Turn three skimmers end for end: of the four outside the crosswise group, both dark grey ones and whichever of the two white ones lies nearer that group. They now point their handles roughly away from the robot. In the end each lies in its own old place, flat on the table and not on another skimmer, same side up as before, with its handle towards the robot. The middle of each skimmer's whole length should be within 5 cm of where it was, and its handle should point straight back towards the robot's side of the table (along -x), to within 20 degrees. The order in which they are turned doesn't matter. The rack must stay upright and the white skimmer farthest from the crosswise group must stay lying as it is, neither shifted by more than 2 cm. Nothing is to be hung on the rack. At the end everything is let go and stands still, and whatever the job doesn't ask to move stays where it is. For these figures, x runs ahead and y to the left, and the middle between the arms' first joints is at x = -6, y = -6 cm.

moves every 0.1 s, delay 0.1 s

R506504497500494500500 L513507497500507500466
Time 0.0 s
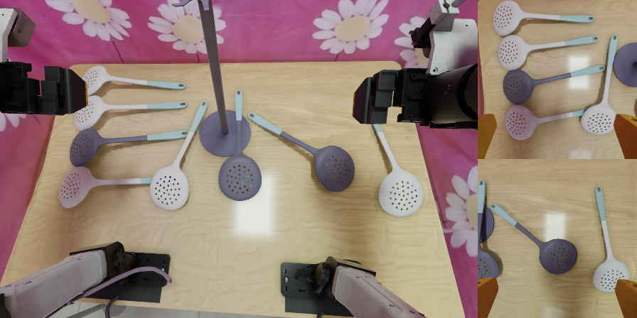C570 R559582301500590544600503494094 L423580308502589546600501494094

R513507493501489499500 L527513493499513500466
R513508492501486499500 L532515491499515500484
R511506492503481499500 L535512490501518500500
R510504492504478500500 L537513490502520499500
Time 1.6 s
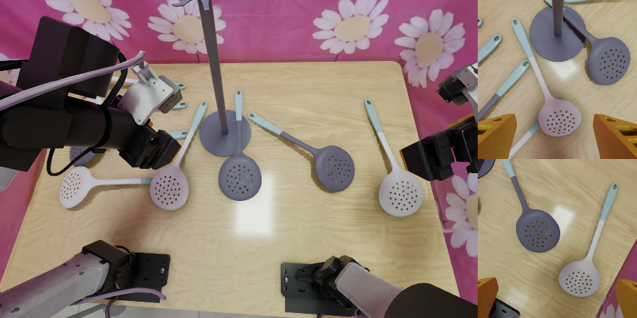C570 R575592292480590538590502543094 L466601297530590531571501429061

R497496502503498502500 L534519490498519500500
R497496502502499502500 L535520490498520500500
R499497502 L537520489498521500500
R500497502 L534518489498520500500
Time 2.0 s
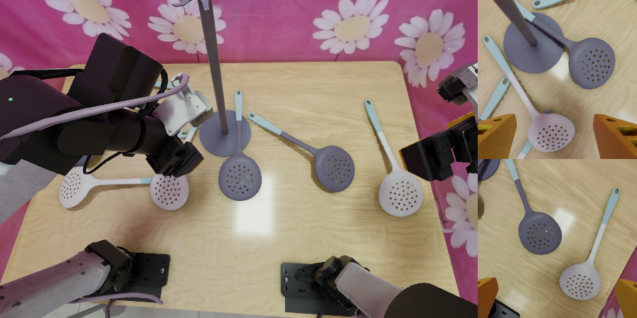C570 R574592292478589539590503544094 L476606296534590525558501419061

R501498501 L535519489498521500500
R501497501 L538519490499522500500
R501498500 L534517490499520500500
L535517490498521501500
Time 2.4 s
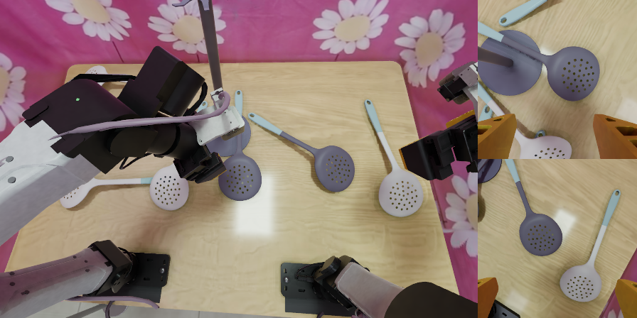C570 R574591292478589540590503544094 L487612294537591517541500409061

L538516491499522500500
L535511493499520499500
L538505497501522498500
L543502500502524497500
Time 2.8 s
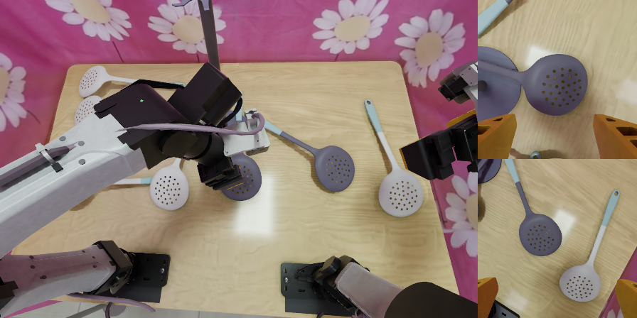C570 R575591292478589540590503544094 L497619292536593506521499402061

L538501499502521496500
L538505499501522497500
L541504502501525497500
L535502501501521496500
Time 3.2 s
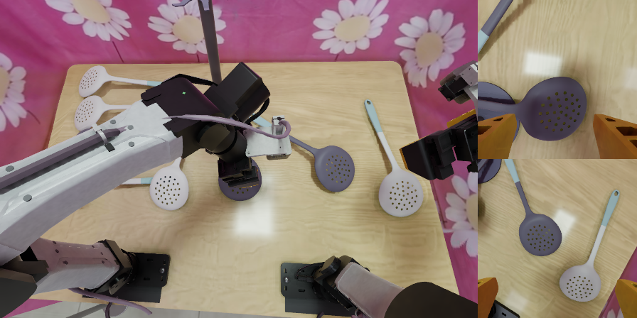C570 R575591292478589540590503544094 L508623293536593499502499400061

L533506502500523497500
L536506505501525497500
L541509514501529497500
L537513517500531498500
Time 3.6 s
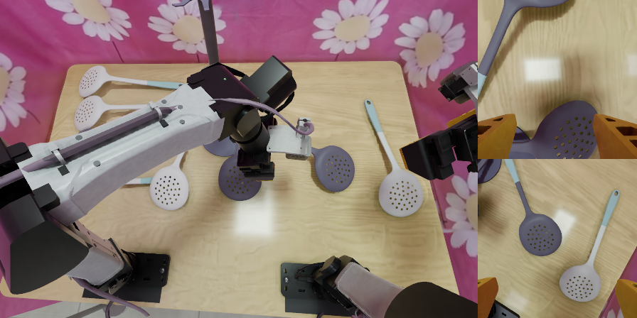C570 R575591292478589540590503544094 L518628297533594491480497402061

L532514524501531497500
L526513527501529495500
L520511526501524494500
L514509524501520494500
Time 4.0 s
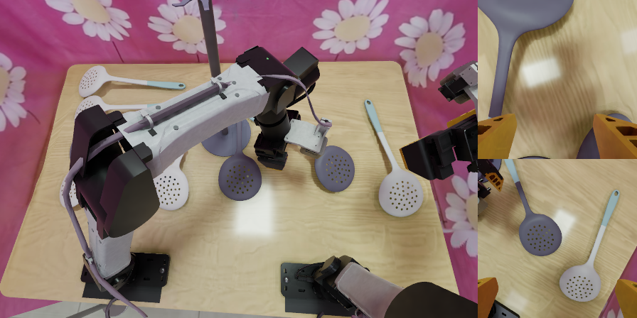C570 R575591292478589540590503544094 L524633305529594483458496409061

L512508519501517495500
L511506515501514495500
L510506512500512495500
L508505509500510496500
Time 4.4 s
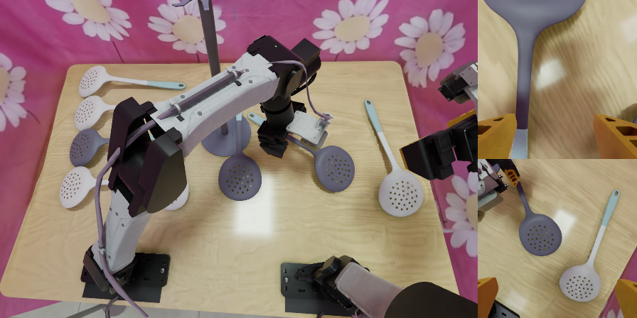C570 R575591292478589540590503544094 L527636311528594480447498415061

L507504509499508496500
L506504508499507496500
L506504508499507496500
L506504507499506497500
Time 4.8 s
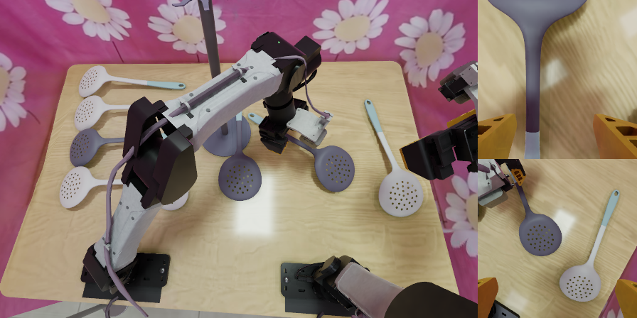C570 R575591292478589540590503544094 L528638313527594479442499419061

L506504506499506497500
L506502503499504497500
L504501502499503497500
L504500501499502497500
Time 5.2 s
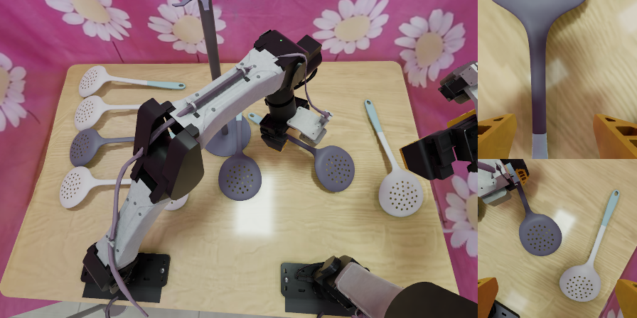C570 R575591292478589540590503544094 L529639315526594478439499421061

L503500501498502497500
L503500501498502497500
L503500501498502497500
L503501500498501498500
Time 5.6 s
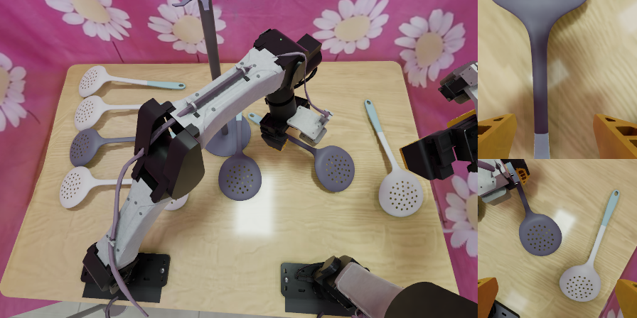C570 R575591292478589540590503544094 L529639315527594478438499421061

L502500499
L502500499
hold
hold
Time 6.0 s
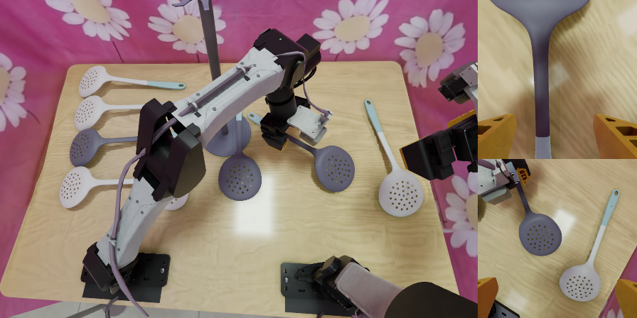C570 R575591292478589540590503544094 L529639315528593476438499422061

hold
hold
L502508502
L503514503
L503518503
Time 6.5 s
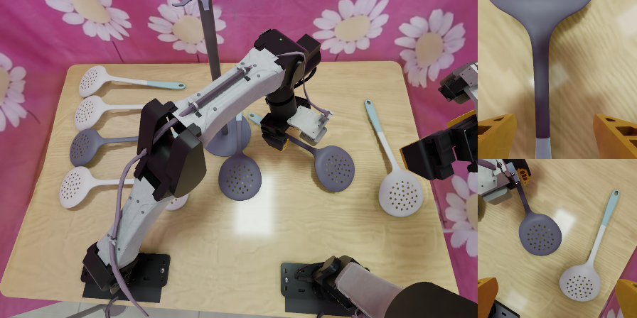C570 R575591292478589540590503544094 L530641315528593476438498422061

L503517503500501500500
L502515502
L502513502
L502512502
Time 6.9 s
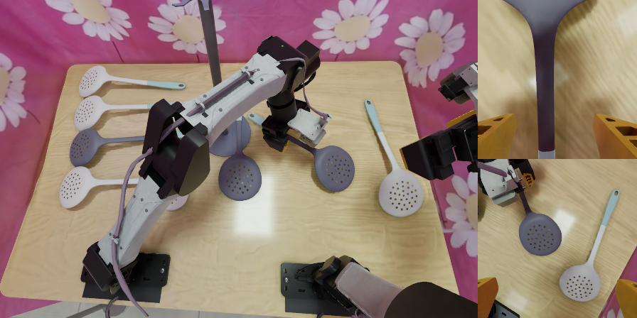C570 R575591292478589540590503544094 L530645316528593475437498422061

L503511503
L503509503
L503508503
L502505502
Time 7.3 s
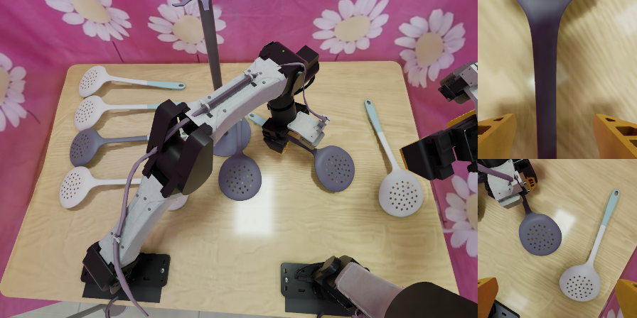C570 R575591292478589540590503544094 L531648316527593475437497422061

L502502502
L501501501
hold
hold
L501501501501500500460
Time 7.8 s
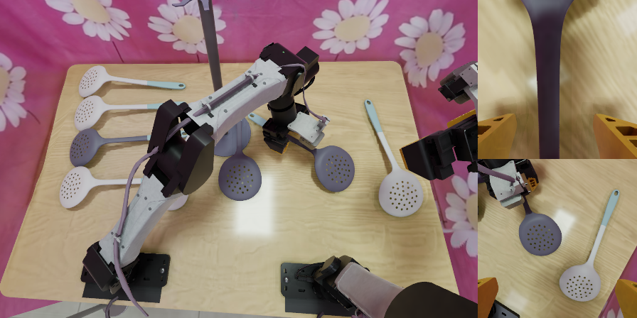C570 R575591292478589540590503544094 L531649317528593475437498422050

L500501500500500500460
L500501500500500500471
L500501500500500500489
L500501499500500500495
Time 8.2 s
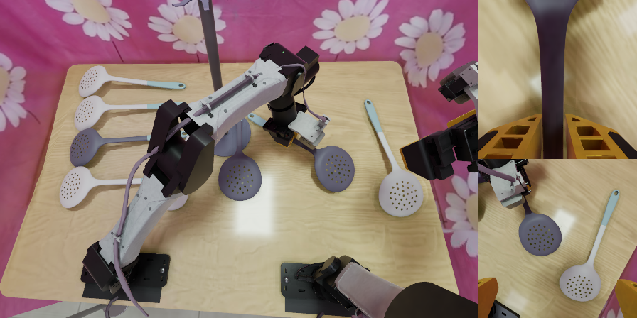C570 R575591292478589540590503544094 L532649317528593476437499422015

hold
L499501499
L499501498500500501505
L499501499
L499501499
L499501499
L499501498
L498501499
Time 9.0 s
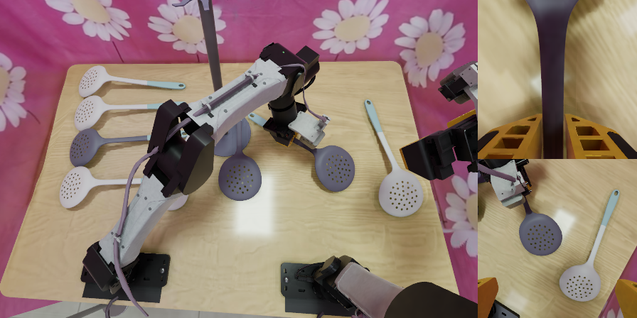C570 R575591292478589540590503544094 L532649317528593476437499422015

L498501499
L498501499
L499501499
L498488495
L496475492
L497461486500493500500
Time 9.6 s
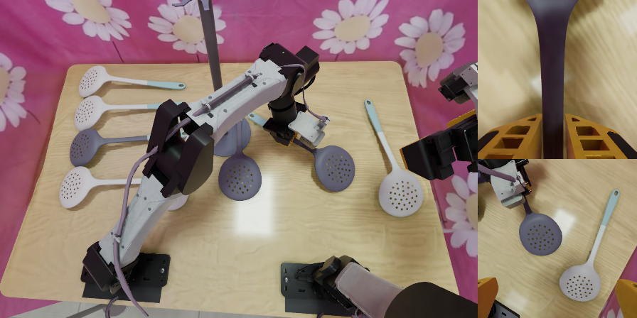C570 R575591292478589540590503544094 L530649315527593474437496422015

L502447482503486498500
L504448485503486498500
L507457493504490497500
L506473499503494497500
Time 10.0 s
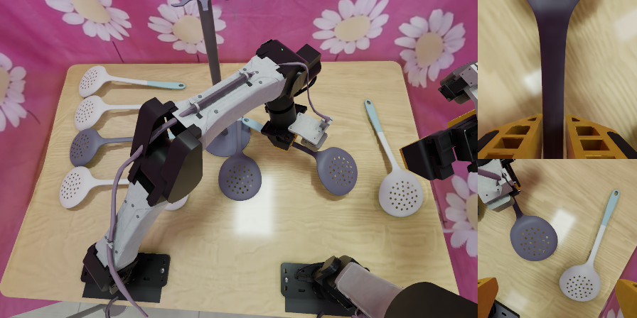C570 R575591292478589540590503544094 L530640311528593476445495416015

L503483501503496498500
L503483501503498498500
L504481501504499497500
L504480502504499497500
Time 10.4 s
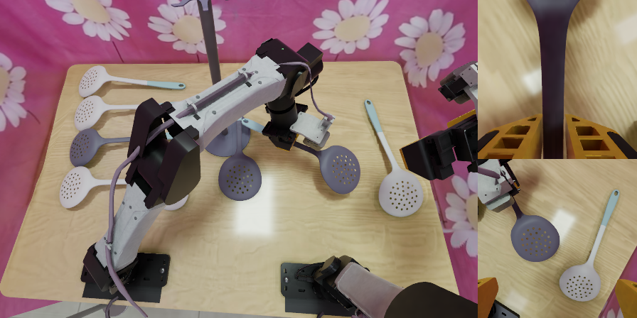C570 R575591292478589540590503544094 L530640311528593477447495415015

L504482501503500497500
L503489501
L503496501
L502498501
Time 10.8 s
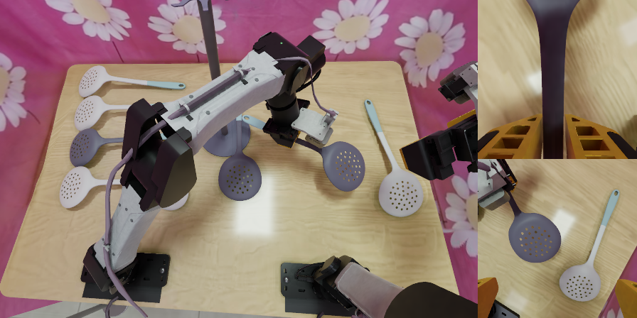C570 R575591292478589540590503544094 L530636311530593479448498415015

L501498501
L501500500
hold
hold
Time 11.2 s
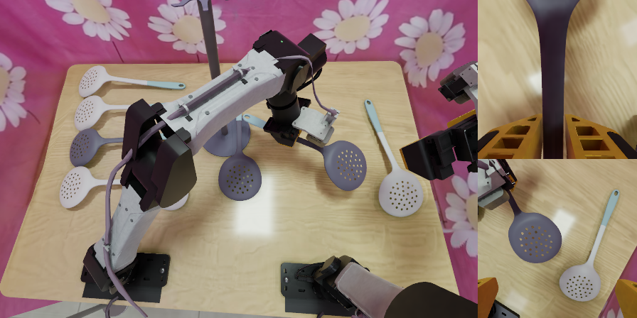C570 R575591292478589540590503544094 L531635311531593480447499415015

L500503500
L500503500
L500503500
L500503500
L500503500
L500503499
L500503499
L500503499
L499503500
L499503500
L501499498500492501500
L504495497500484501500
L503491494499477501500
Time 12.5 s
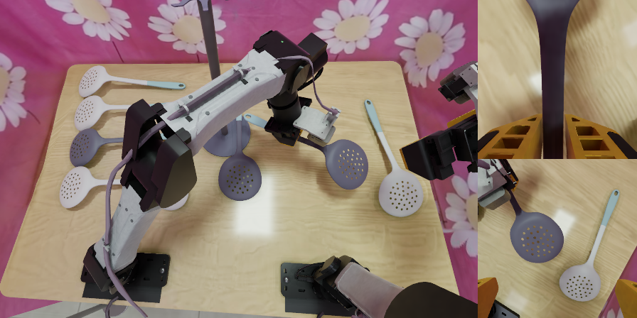C570 R575591292478589540590503544094 L532636311532593481451499413015

L502482494499473501500
L501477496500471500500
L501479498500469500500
L499485498499469501500
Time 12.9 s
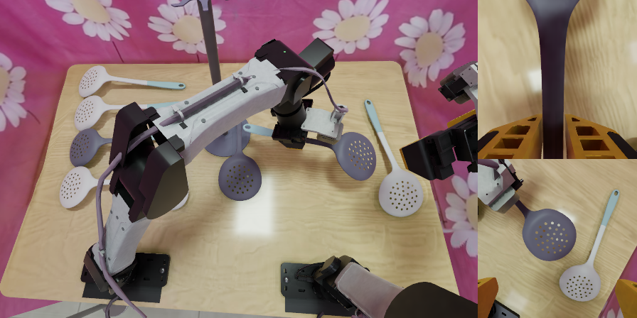C570 R575591292478589540590503544094 L534632310536593490474500403015

L497490498499469502500
L496493500499469502500
L495493502500468501500
L495492503501468501500
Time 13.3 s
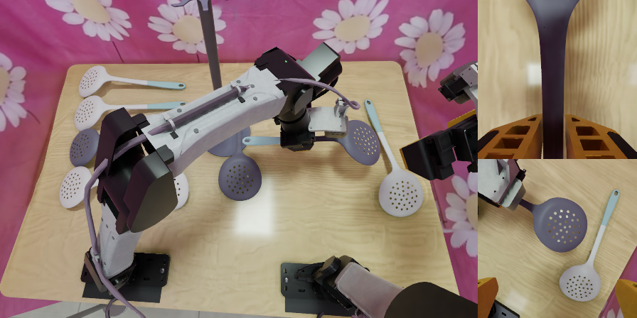C570 R575591292478589540590503544094 L536632308536593500505498400015

L494492503501468501500
L494492504501468501500
L493493505501468501500
L493493505502468500500
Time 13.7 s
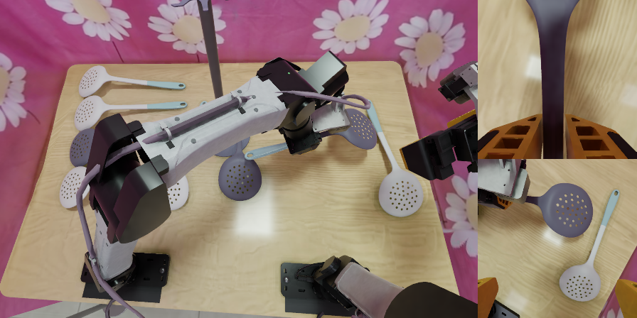C570 R575591292478589540590503544094 L536632308534594509533497406015

L493493506502468500500
L494492505503468500500
L494492506503468500500
L493491507503468500500
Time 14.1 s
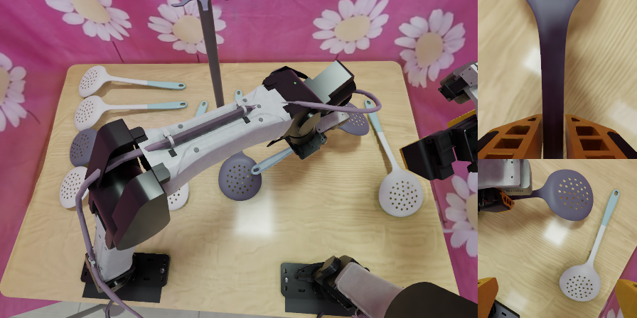C570 R575591292478589540590503544094 L536632307529594517558497418015

L493491508504468500500
L493492509504468500500
L496493509505468499500
L498495510505468499500
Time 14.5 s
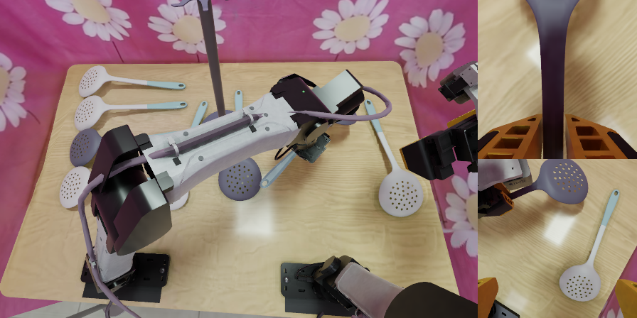C570 R575591292478589540590503544094 L535632307522594525578498437015

L497500511504467500500
L496508512504467501500
L495515512504467502500
L495518510504468502500
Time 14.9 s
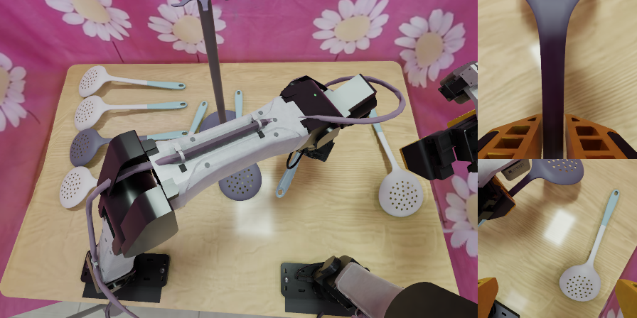C570 R575591292478589540590503544094 L535632307515594529591498459015

L496517510504468502500
L496516510505468501500
L496516511505468501500
L495519510505476502500
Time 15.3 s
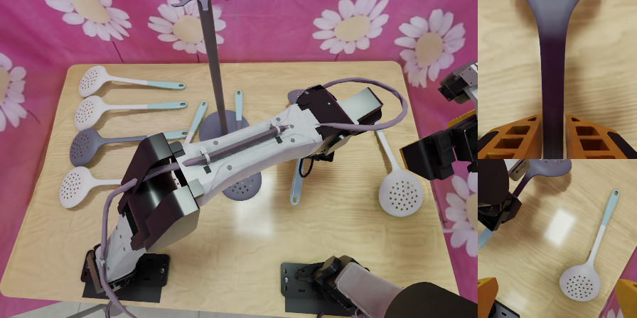C570 R575591292478589540590503544094 L535638307504595531599499489015

L496521511506484501500
L496521510506491502500
L493521507505494503500
L489521505503496506500
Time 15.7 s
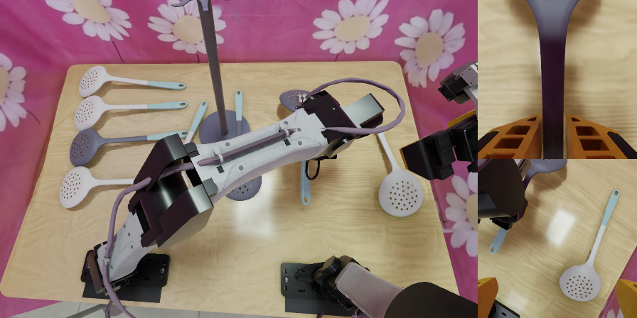C570 R575591292478589540590503544094 L537641308505594534600496497015

L489520504503497506500
L490519505503498506500
L490521505503498506500
L490522505503498506500
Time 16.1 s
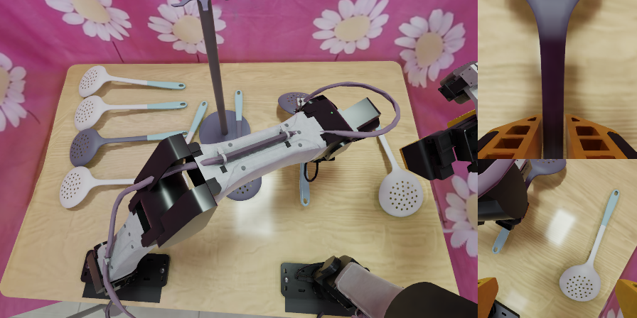C570 R575591292478589540590503544094 L537643308505594534600496498015

L489524504503497506500
L488522504503497506500
L489519504503498506500
L489515504503498506500
